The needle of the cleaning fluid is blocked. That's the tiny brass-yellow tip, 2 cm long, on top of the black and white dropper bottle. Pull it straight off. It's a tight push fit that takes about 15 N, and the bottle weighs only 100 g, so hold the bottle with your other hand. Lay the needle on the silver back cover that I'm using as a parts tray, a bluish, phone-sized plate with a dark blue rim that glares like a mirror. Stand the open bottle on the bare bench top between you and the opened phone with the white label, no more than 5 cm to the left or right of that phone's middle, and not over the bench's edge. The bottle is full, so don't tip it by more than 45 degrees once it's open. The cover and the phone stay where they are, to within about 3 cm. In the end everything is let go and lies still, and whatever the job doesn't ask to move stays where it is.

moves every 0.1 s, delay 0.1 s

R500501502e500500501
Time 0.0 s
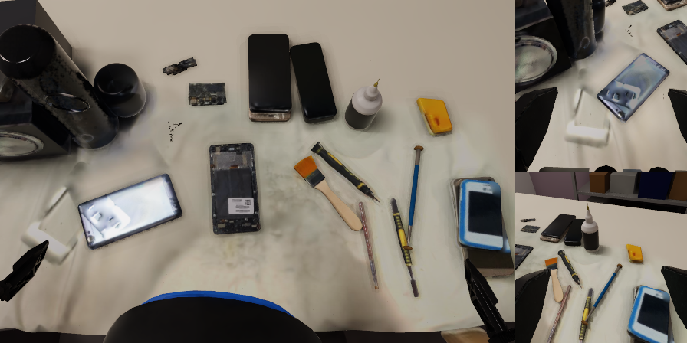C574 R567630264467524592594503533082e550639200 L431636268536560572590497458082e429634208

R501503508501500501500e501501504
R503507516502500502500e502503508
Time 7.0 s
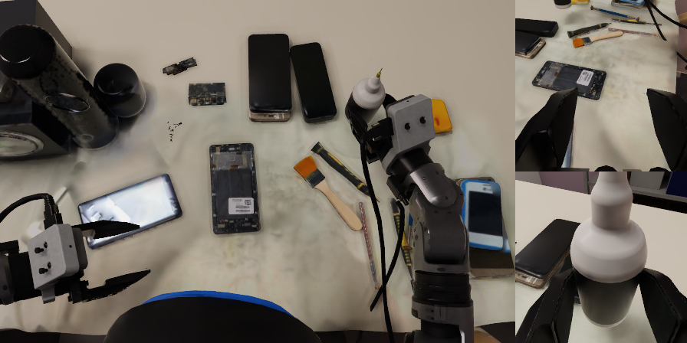C574 R537654318461528588591501540044e553641232 L466641262587542526530497405051e426629206

R503494500 L504498499
R503495501 L503497500
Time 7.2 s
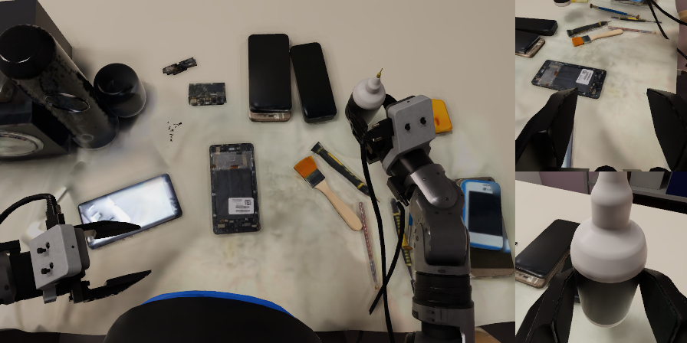C574 R537653318461528588591501540044e553641232 L467641262587542525529498404051e426628206

R503495501 L502498500
R503495501 L501497500
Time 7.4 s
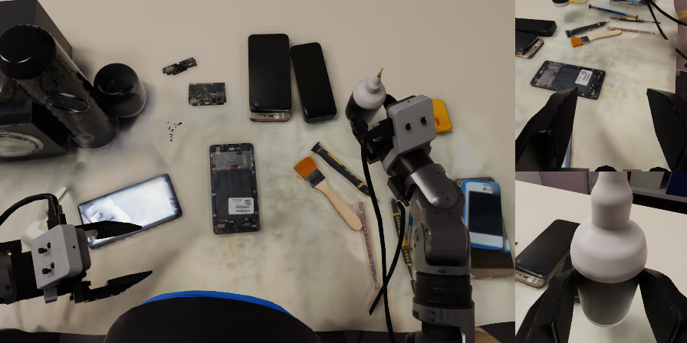C574 R537653317461528588592501540044e553641232 L467641262587542525529497404051e425628206

R503495501 L501497500
R502496501 L501498500
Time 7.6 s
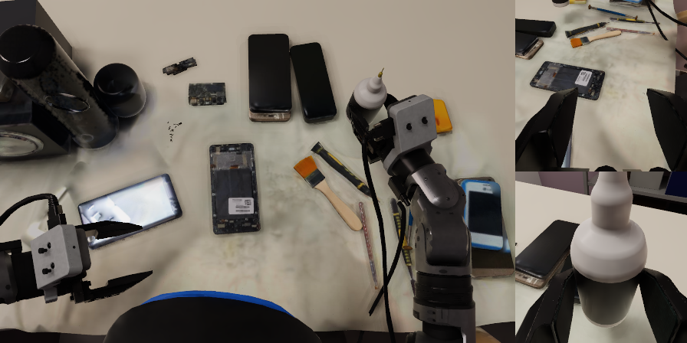C574 R538653318461528588592501540044e553641232 L467641262587542525528497404051e425628206

R501498501
hold
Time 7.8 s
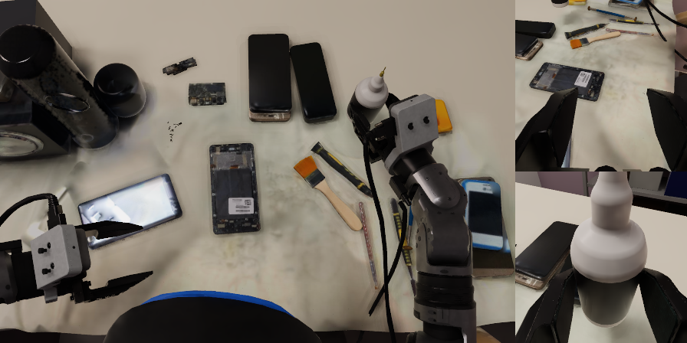C574 R538652318462527588592501540044e553641232 L467641262588542525528497404051e425628206

hold
hold
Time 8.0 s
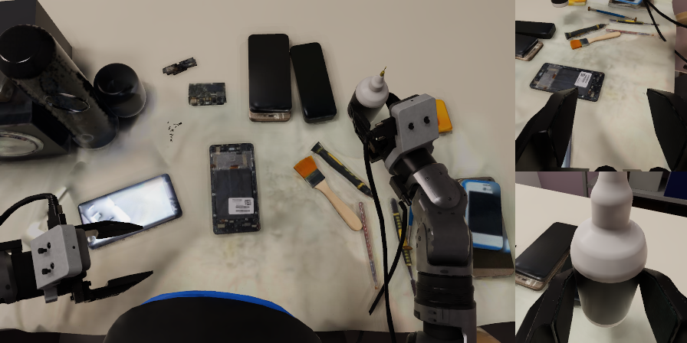C574 R538652318462527588592500540044e553641232 L467641262588541525528497404051e425628206

hold
R492502495500496500490e500501497
R472509480500485498490e500503489
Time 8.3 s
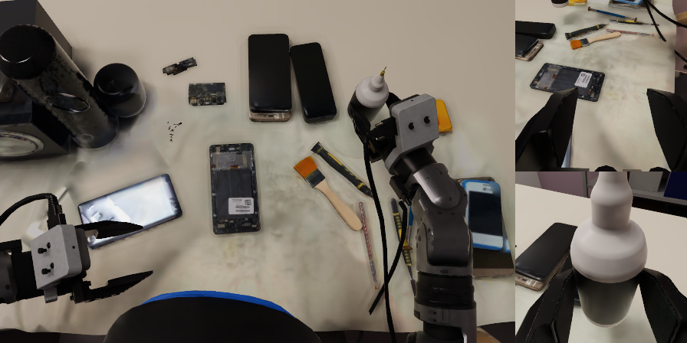C574 R538652318461527588592500540044e553641232 L467641262588541525528498404051e425628206

R445517456500471496490e499505478
R422522430500458495490e498505469
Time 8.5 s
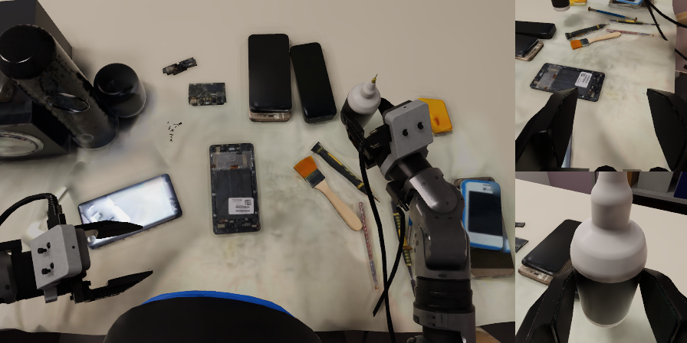C574 R533654313453527584587500549044e553642229 L467641262588541525528498404051e425628206

R410520408500450497490e497504464
R410512393500446500490e496502463
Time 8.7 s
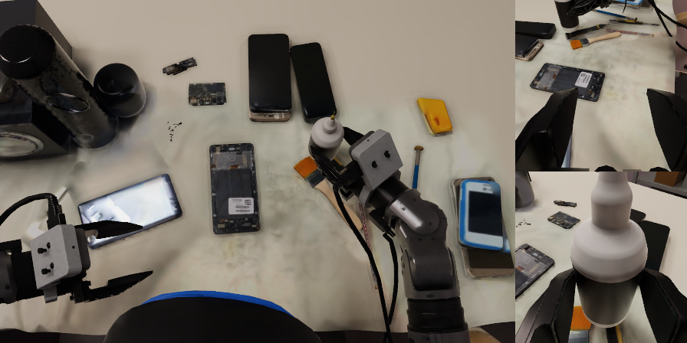C574 R519659300434530569572499569044e553642223 L467641262588541525528498404051e425628206

R422503389500449503490e495500465
R441496402500457505490e494499470
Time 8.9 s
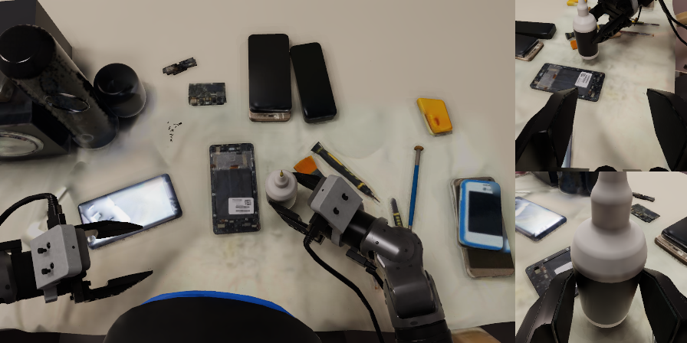C574 R504661282416530544546500589044e553643217 L467641262588541525528498404051e425628206

R462494432500471505490e495499480
R480495465500485503490e496500490
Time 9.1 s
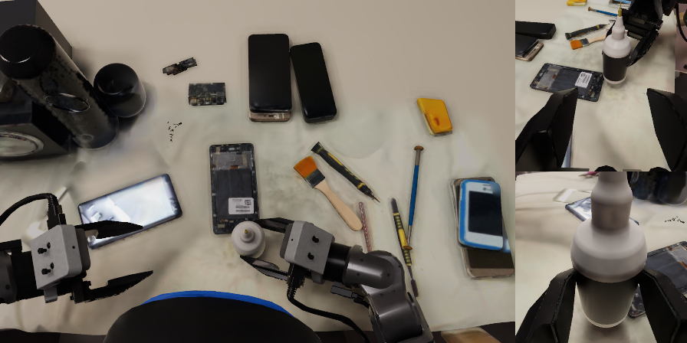C574 R495660266407528522523500597044e552642212 L467641262588541525528498404051e425628206

R491498485500494502490
R495500493
